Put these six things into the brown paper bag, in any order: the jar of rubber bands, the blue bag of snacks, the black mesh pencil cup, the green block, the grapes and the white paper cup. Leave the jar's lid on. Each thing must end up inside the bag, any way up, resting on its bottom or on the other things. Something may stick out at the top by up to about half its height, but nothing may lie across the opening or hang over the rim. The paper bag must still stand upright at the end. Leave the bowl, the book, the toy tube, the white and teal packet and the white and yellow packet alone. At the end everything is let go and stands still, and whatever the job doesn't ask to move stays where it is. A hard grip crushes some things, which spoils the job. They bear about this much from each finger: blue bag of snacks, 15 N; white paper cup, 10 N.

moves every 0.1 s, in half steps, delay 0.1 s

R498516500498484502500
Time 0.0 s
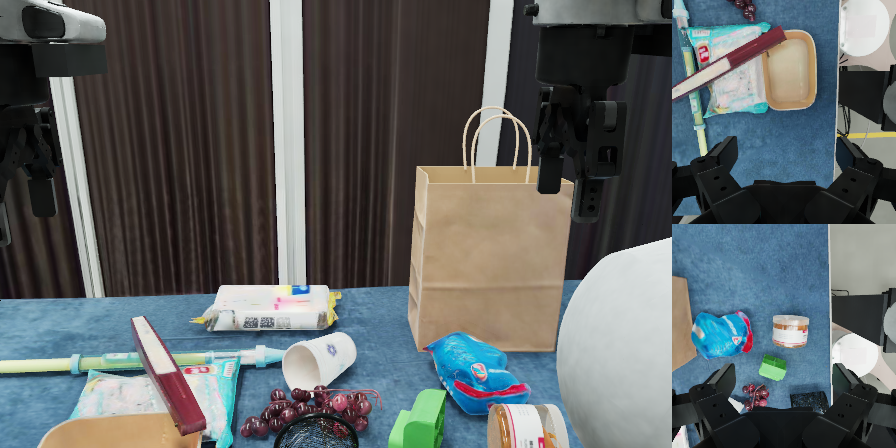C518 R554539380501600500499500400085e555456262 L428543375501600496504496400085e430455259

R498532500496470504500
R498542504496466506500
R500540506498464504500
R498536502498464504500
R498538500496466504500
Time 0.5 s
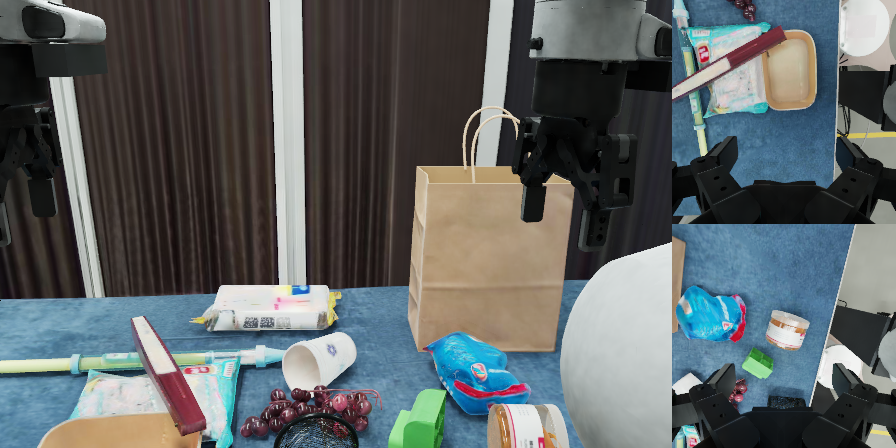C518 R553547380498600497528497404085e558454266 L428543375501600496504496400085e430455259

R500540502496466504500
R500540506498466504500
R498538504498466506500
R498538502496466506500
R500538502496464504500
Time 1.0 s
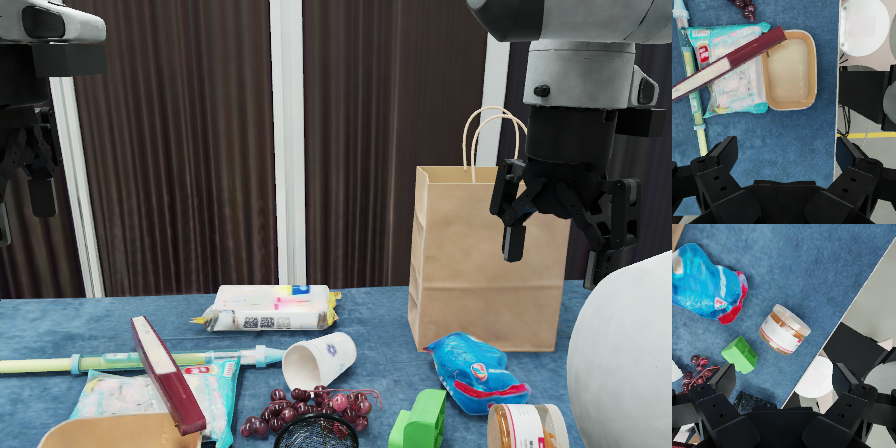C518 R552557380495600492558496419085e561452273 L428543375501600496504496400085e430455259

R498538504496464504500
R498538502498466504500
R500538502498466504500
R500540502496466504500
R498538502496466504500
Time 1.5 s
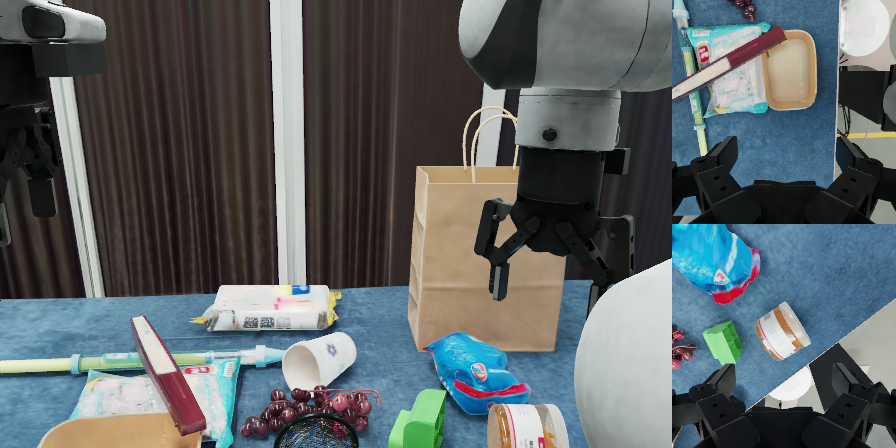C518 R552567380495599487582496443085e563450282 L428543375501600496504496400085e430455259

R498538506496464504500
R498536504496464504500
R500522502498482504500
R500518504500486502500
R500520502498478504500
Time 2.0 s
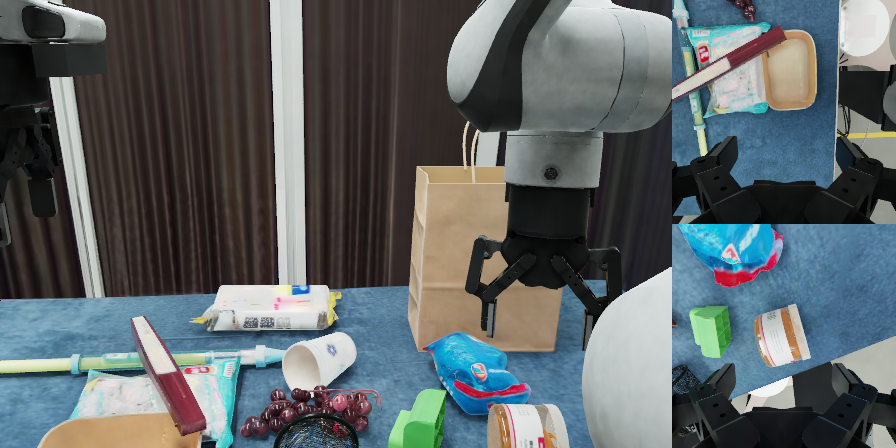C518 R551575380497598482594497467085e562448292 L428543375501600496504496400085e430455259

R498526500498478502500
R500518504498490502500
R500508502500492502500
R500510500498488502500
R500516500498486502500
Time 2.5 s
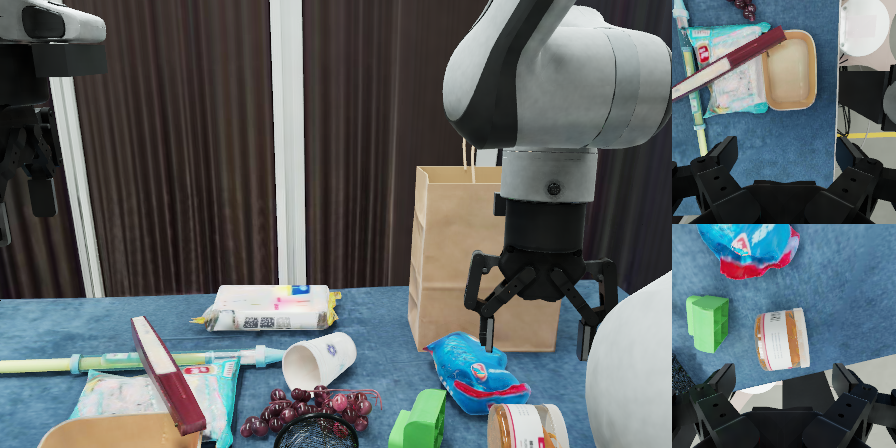C518 R551579380497598481598499481085e562448296 L428543375501600496504496400085e430455259

R498518504498486502500
R500514504500486502500
R500510502500492502500
R500504500
hold
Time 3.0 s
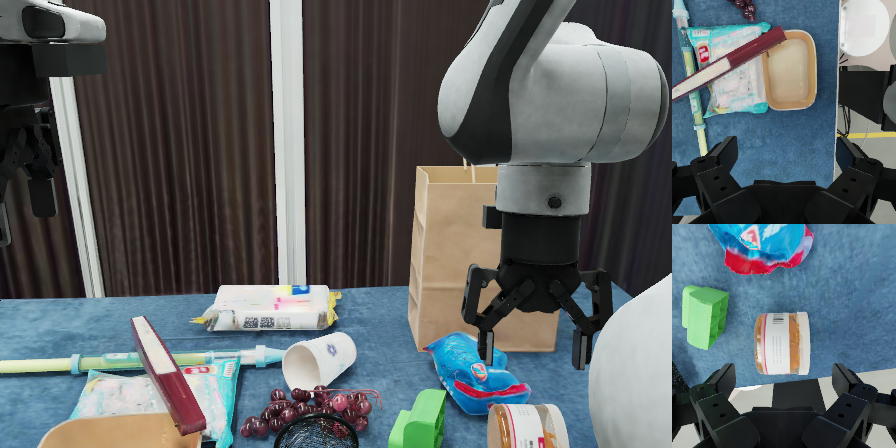C518 R551583380498598479600500491085e561448300 L428543375501600496504496400085e430455259

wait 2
R498526498500498500500
R498544494
R499552492500496500500
R498536496
R498522498
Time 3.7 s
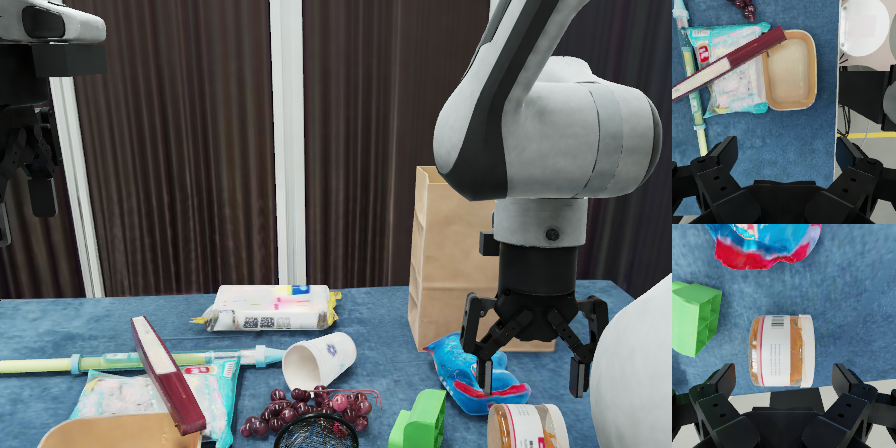C518 R551591379499598479600500494085e559448306 L428543375501600496504496400085e430455259

R498520496
R498520496
R500518498
R500516498
R500514498
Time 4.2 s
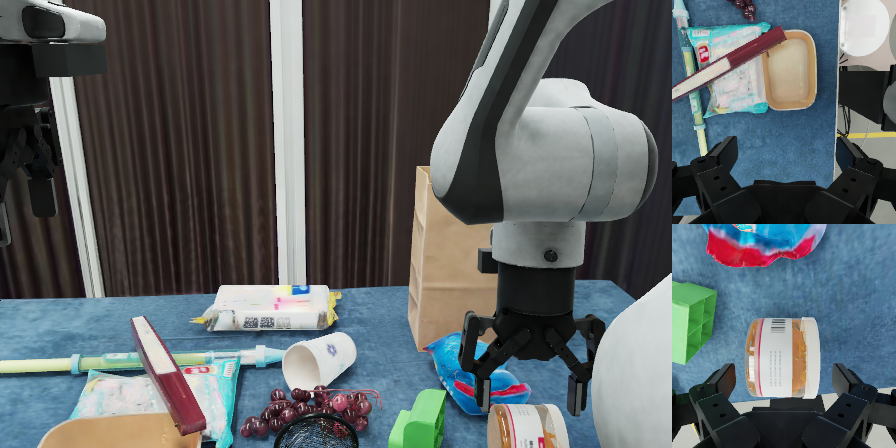C518 R551595378498598479600500494085e557449310 L428543375501600496504496400085e430455259

R498514498
R500510498
R500506500
hold
hold
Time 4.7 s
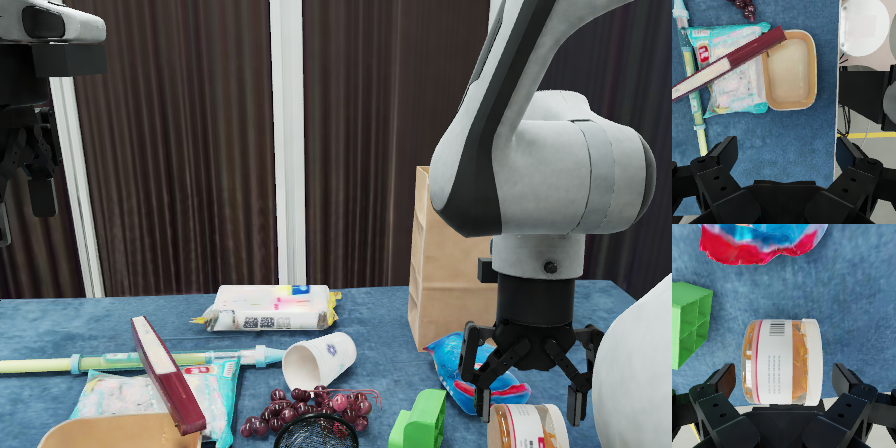C518 R551598378498598479600500494085e556449312 L428543375501600496504496400085e430455259

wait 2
R500500500500500500460
R500500500500500500460
R500500500500500500460
R500500500500500500460
R500500500500500500460
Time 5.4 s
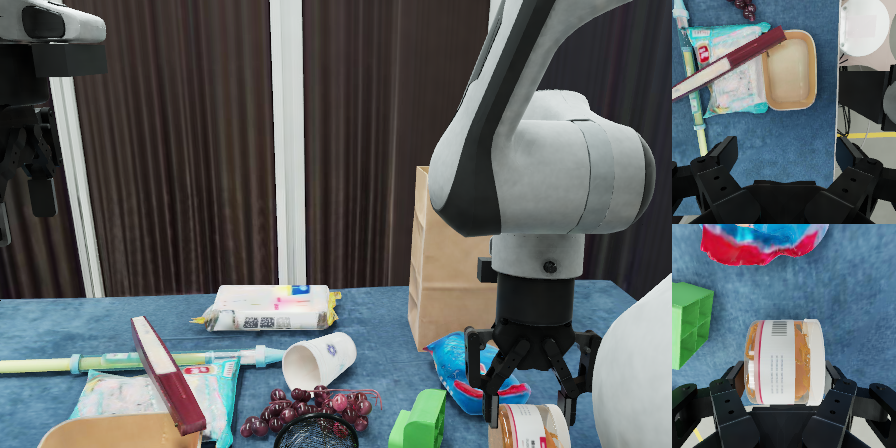C518 R550598378498598479600500494063e556449312 L428543375501600496504496400085e430455259

R500502500500500500460
R502502500500500500460
R502502500
R500502500
R500502500
R500502500
R502462504500498498490
R503422508502498498490
R506388526504500496490
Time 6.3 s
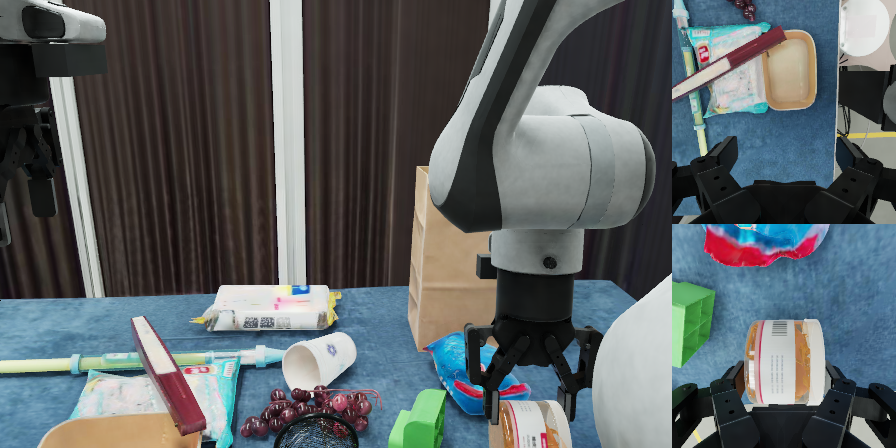C518 R551594379499598480600500495063e557449310 L428543375501600496504496400085e430455259

R509388539504498496490
R511400549504498494490
R509400549504498496490
R511394545504498496490
R511394543504498496490
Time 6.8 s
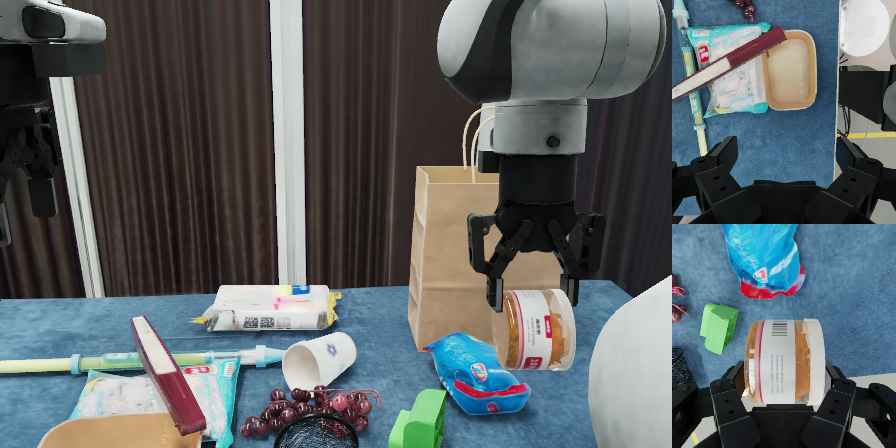C518 R553566390501599485600498496063e562448295 L428543375501600496504496400085e430455259

R509398545504498496490
R509398545504498496490
R513398547504498496490
R513398551504498494490
R512406559504498494490
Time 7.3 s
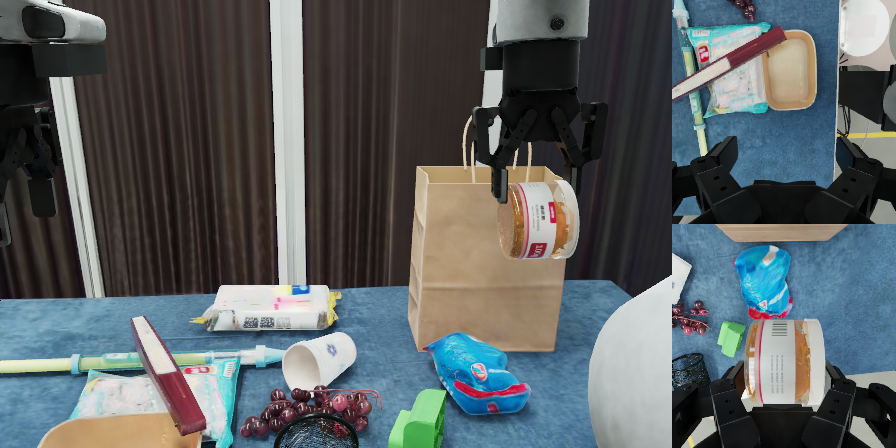C518 R555540404504599491600496498063e562448294 L428543375501600496504496400085e430455259

R512410567504498496490
R515418575504500496490
R517422579504500496490
R513440571
R510454561502498500490
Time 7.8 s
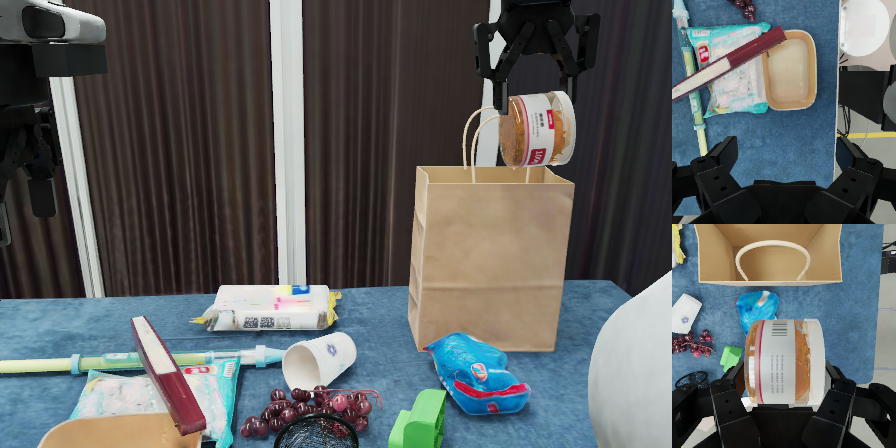C518 R558520423508600496600492500063e558448305 L428543375501600496504496400085e430455259

R512462555502498498490
R510470535
R508474537502500500490
R509474551504500500490
R514472563
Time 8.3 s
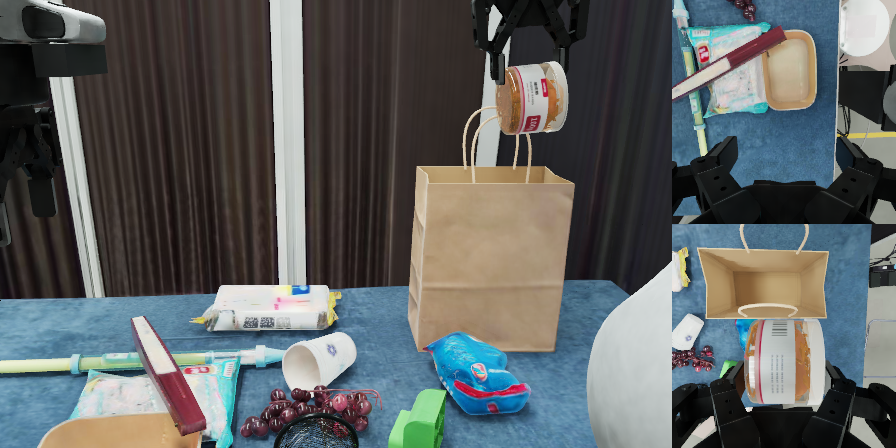C518 R561513437509600499600491501063e555450317 L428543375501600496504496400085e430455259

R507480541500500498490
R504482530
R506482526502500500490
R508486531
R506490524502500500490
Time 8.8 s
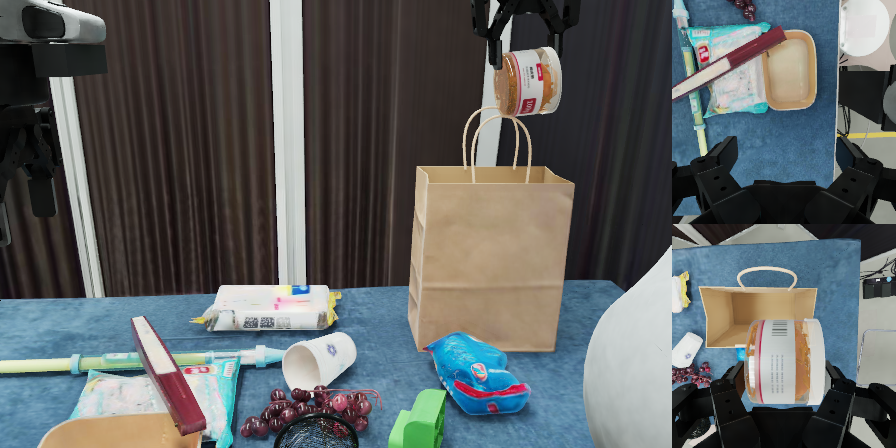C518 R563509449510599501599490501063e552454328 L428543375501600496504496400085e430455259

R503488516
R503486510
R503490510
R503492512
R503490510500500498490
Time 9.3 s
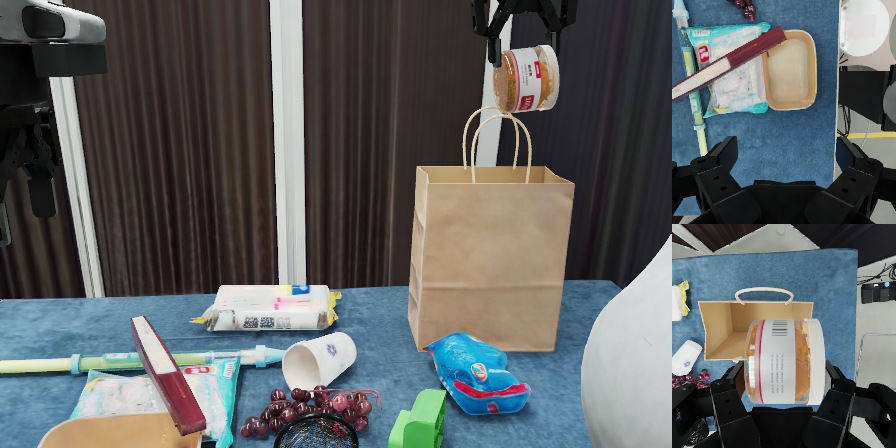C518 R564509454510599502599490501063e551456333 L428543375501600496504496400085e430455259

R503488508
R502490504
R502492500
R502492496
R502492494
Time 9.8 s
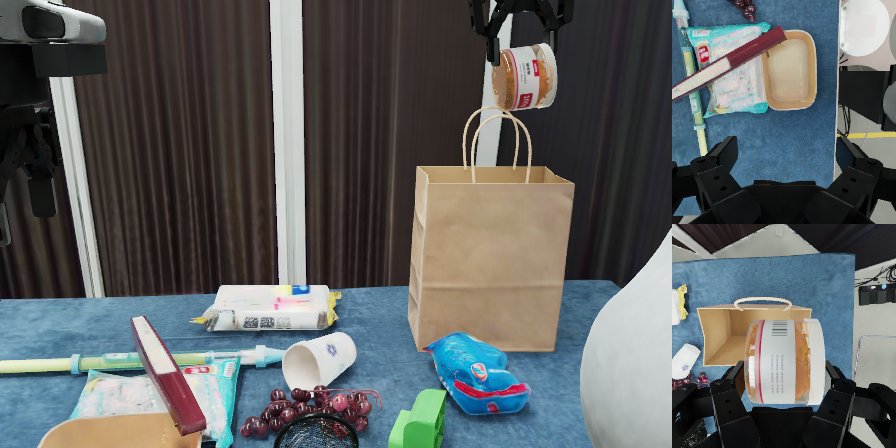C518 R564509456511599502599488502063e551457336 L428543375501600496504496400085e430455259

R500492494
R500494496
hold
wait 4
R500530498
R502560498500502500490
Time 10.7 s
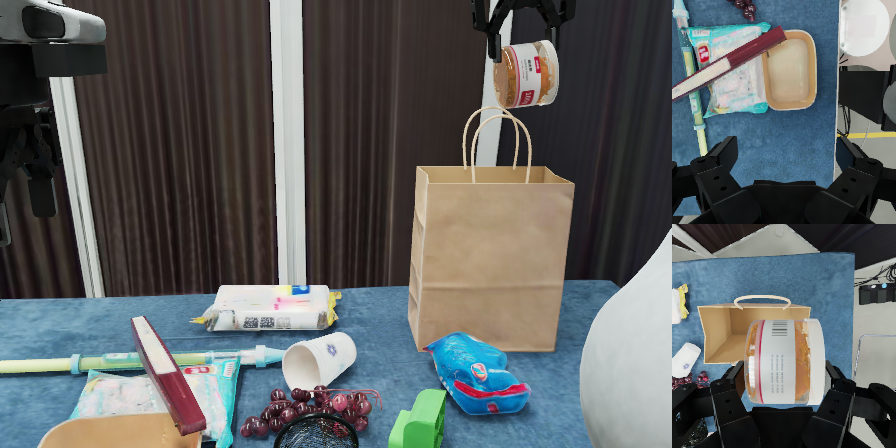C518 R564508455511599502599489501063e551457335 L428543375501600496504496400085e430455259

R504580500500504500490
R504546502
R500538500
R500550500
R502578500
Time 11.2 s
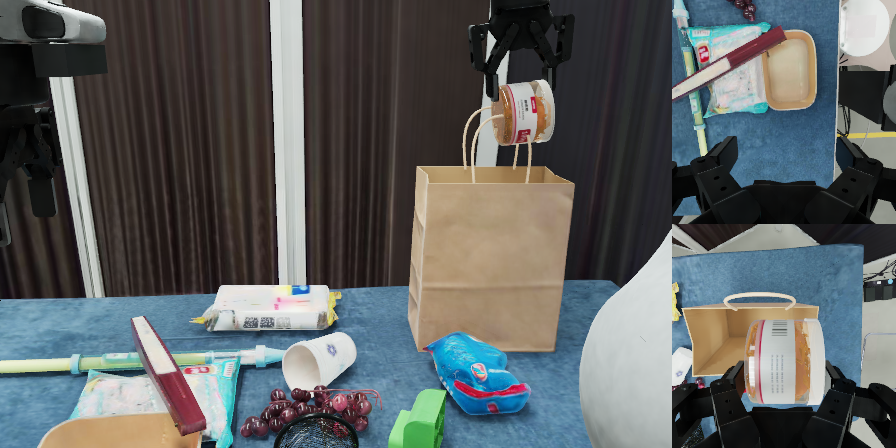C518 R564522455511599501599489500063e551457334 L428543375501600496504496400085e430455259

R502548502
R500538502
R500548500
R502578500
R502552504
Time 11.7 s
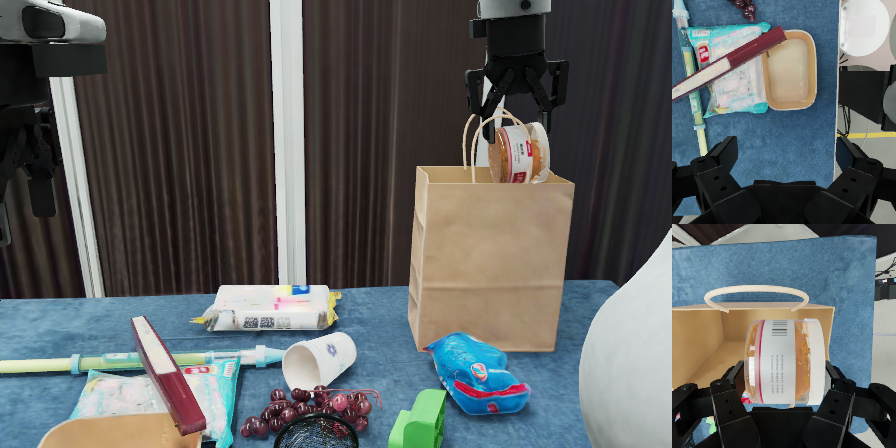C518 R564538455511599501599489500063e551457335 L428543375501600496504496400085e430455259

R500540504
R500546500
R502576500
R502552504
R500540504
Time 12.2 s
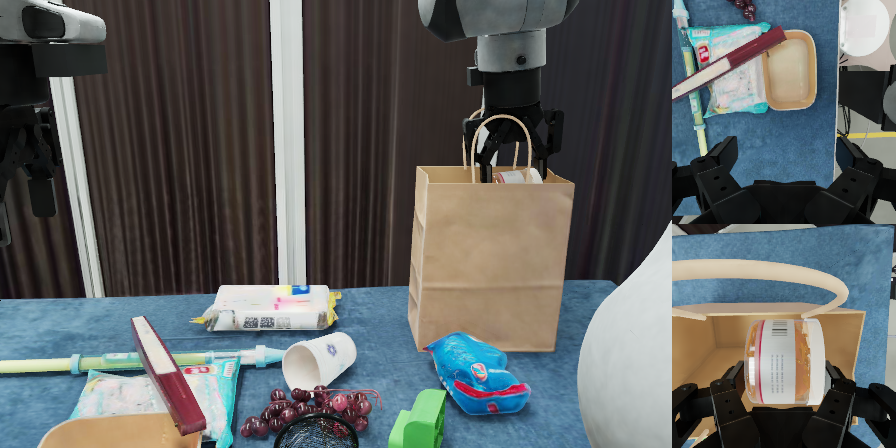C518 R565553455511599501599489500063e550459339 L428543375501600496504496400085e430455259

R498546500
R500576500
R500552502
R500540504
R500544500
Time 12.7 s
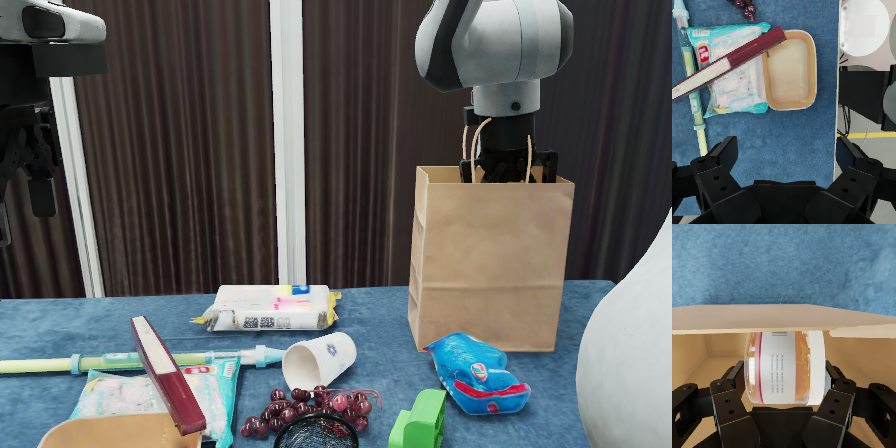C518 R565566455511599501599489500063e549462343 L428543375501600496504496400085e430455259

R502570500
R502554502
R500532504
R500522500
R500534500
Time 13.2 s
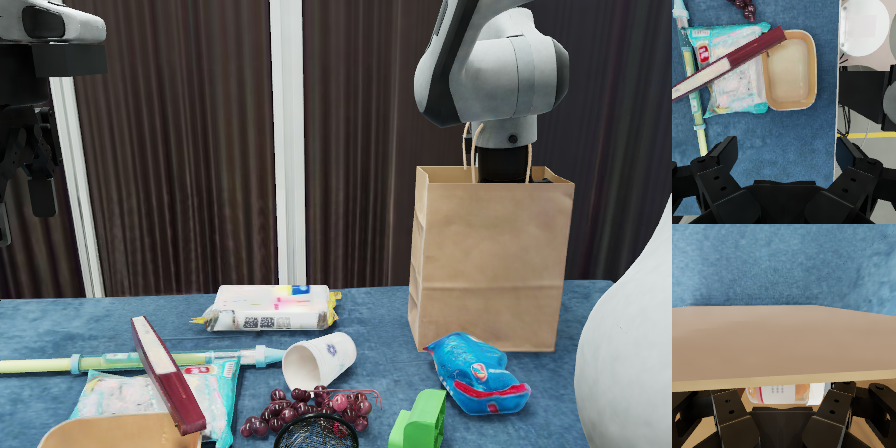C518 R565578455511599501599489499063e549465347 L428543375501600496504496400085e430455259

R500532502
R500522502
R500514502
R502516500
R500516502
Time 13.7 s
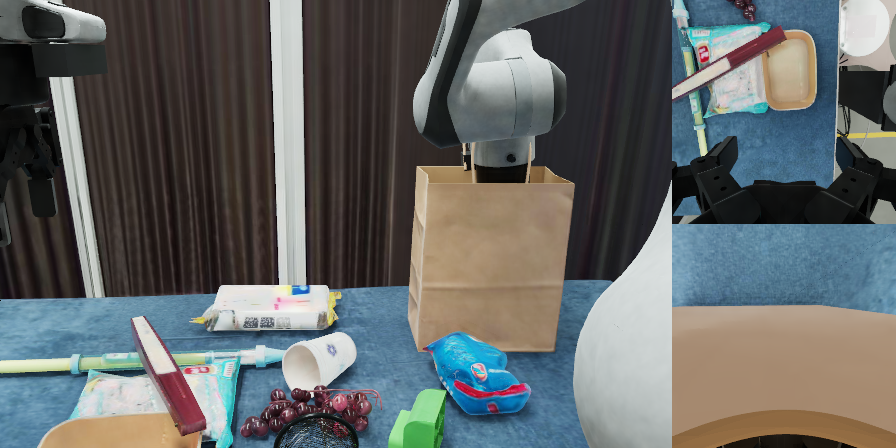C518 R565584455511599501599489499063e549466349 L428543375501600496504496400085e430455259

R500516502
R500514502
R502510500502500500514
R502504500502500500513
R500500500500500500513
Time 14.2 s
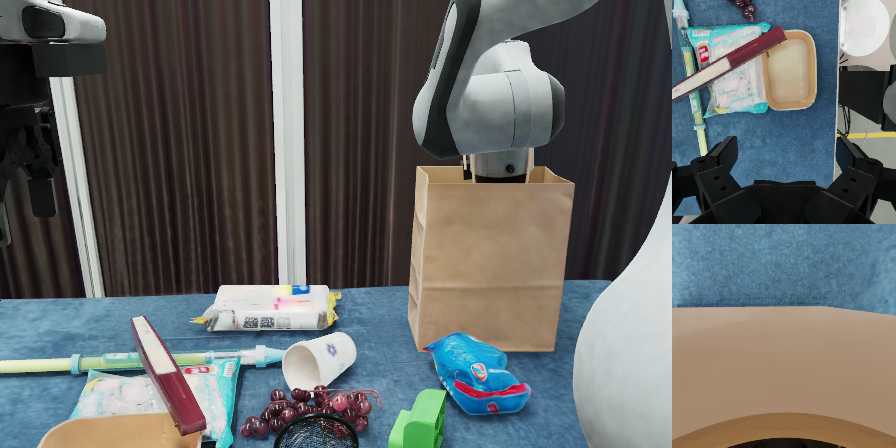C518 R565588455511599502599489499066e548468351 L428543375501600496504496400085e430455259

R500500500500500500507
hold
hold
hold
hold
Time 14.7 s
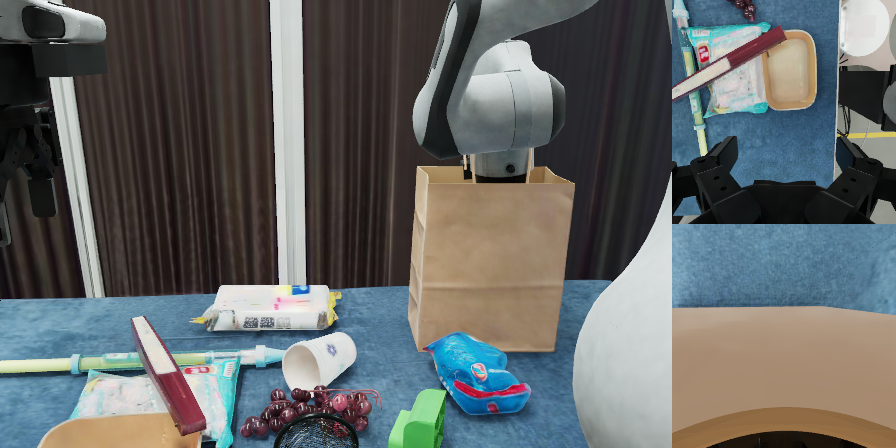C518 R565588455511599502599489499076e549467350 L428543375501600496504496400085e430455259

hold
R500454500
R500410500
R500378496
R500386494
R500402498
R500400498
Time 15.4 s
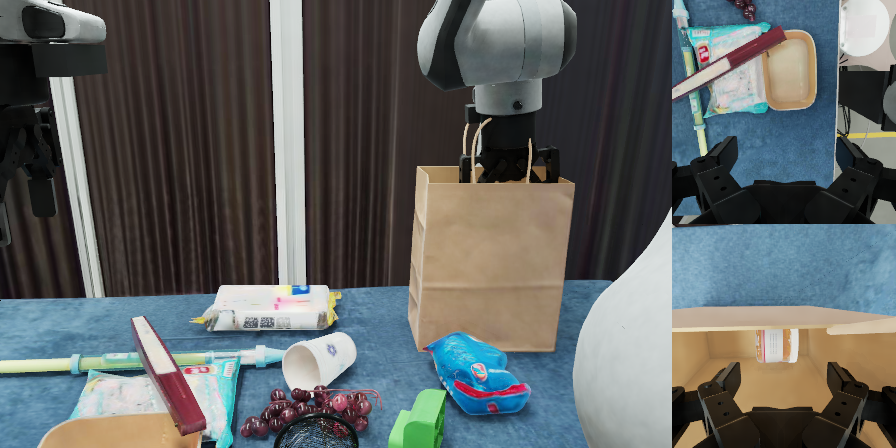C518 R565564455510599502599490499076e550461341 L428543375501600496504496400085e430455259

R500392498
R500392496496502498500
R500396496492516493500
R500396496489528489500
R476418472487530487474
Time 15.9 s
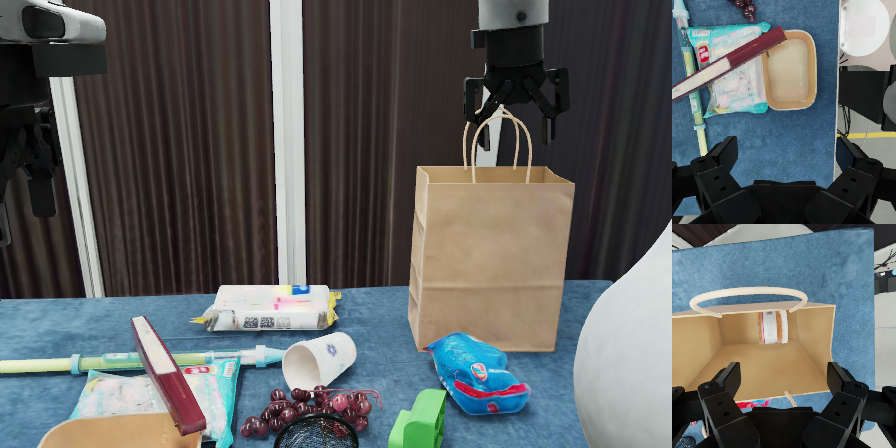C518 R565536455513599499599487491076e551457336 L428543375501600496504496400085e430455259

R453440449487530487474
R444480438491526489478
R454500445495522492487
R463514447493520491500
R459518447493520491500
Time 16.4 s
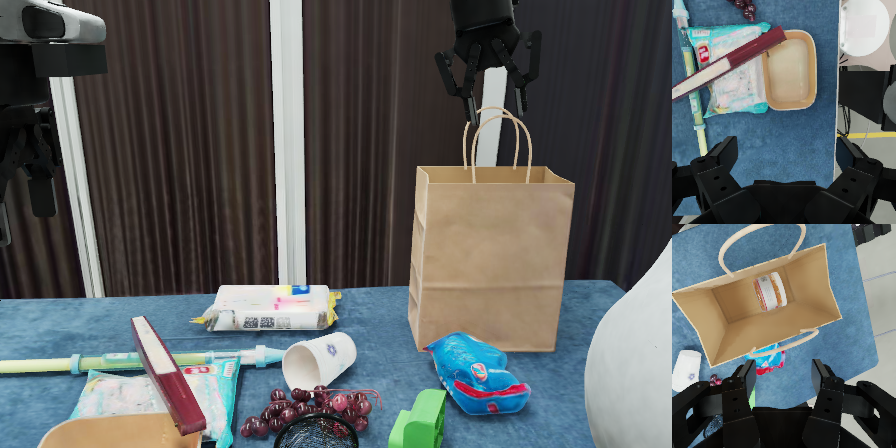C518 R553527442520597486592477469050e548456333 L428543375501600496504496400085e430455259

R453518449493520491500
R459524447495520492500
R480514471496512494500
R480516473496510494500
R470524464494518494500
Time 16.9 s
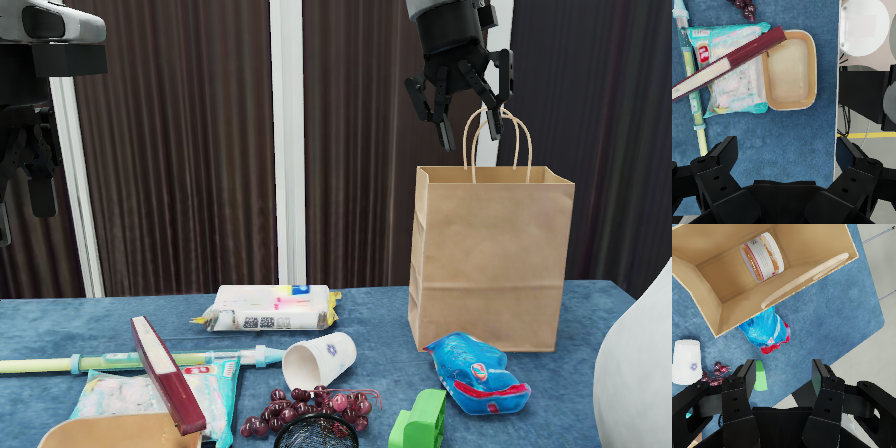C518 R543532431523595477585469457050e547454329 L428543375501600496504496400085e430455259

R457536449493520491500
R474520470496510496500
R480516473496512496500
R474524464494520494500
R457540451493520491500
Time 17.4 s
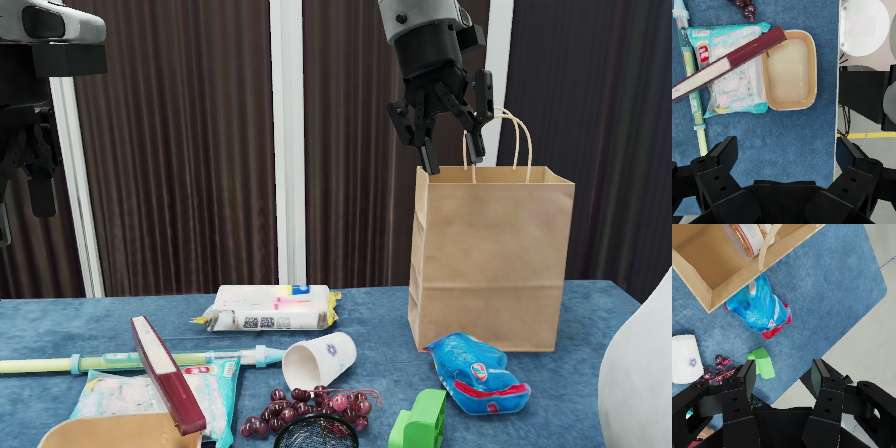C518 R536539422523592469576463446050e545454328 L428543375501600496504496400085e430455259

R472524474496510496500
R480520477498512496500
R476528468494520494500
R461544451493520491500
R474526474496510496500
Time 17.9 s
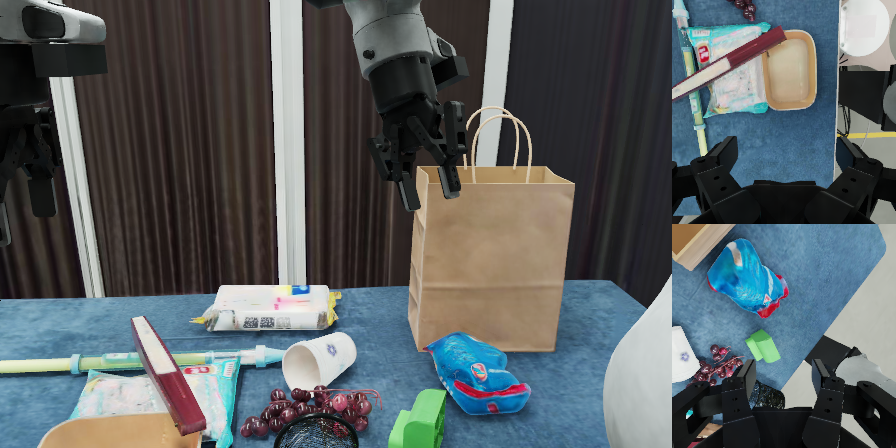C518 R527548413523589460564455438050e543455329 L428543375501600496504496400085e430455259

R480522477496512498500
R474528468494518496500
R461544455493520491500
R474528476496510494500
R480522477496512496500
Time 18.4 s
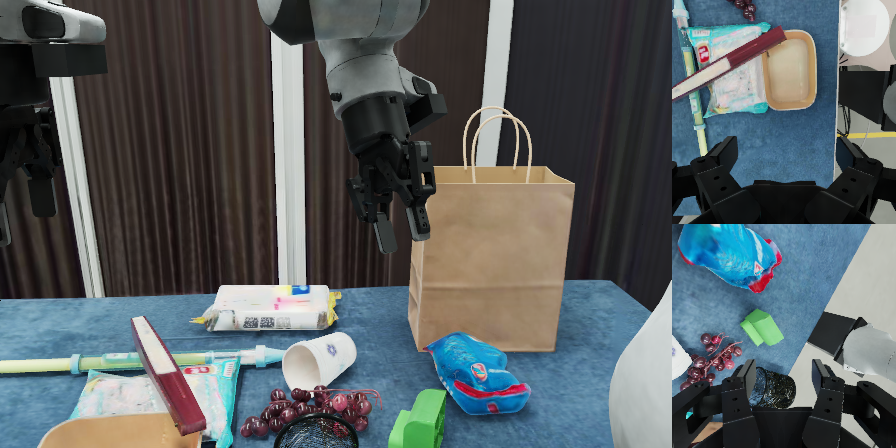C518 R519557404522586453553449432050e541456330 L428543375501600496504496400085e430455259

R476526468496518494500
R461544453493520491500
R472528474496510496500
R477524478496512498500
R476526470496518494500
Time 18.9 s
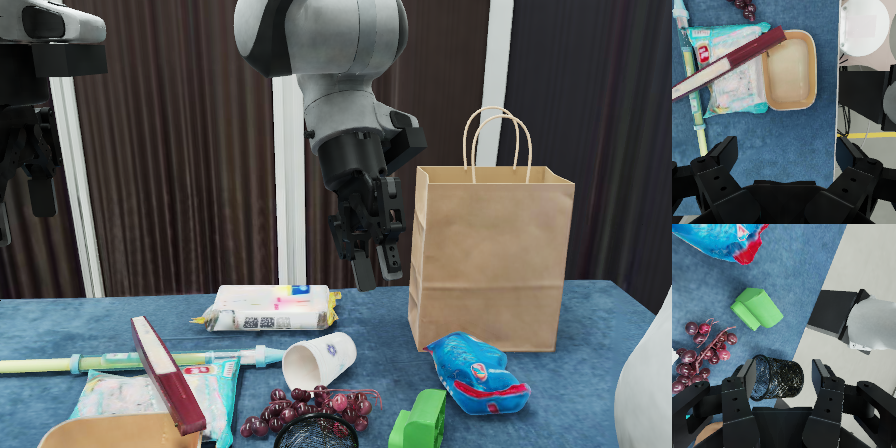C518 R512564396519582447541444428050e538457332 L428543375501600496504496400085e430455259

R463544455493520491500
R472530474496510496500
R477524478496512496500
R474526470494518494500
R465538458492518493500
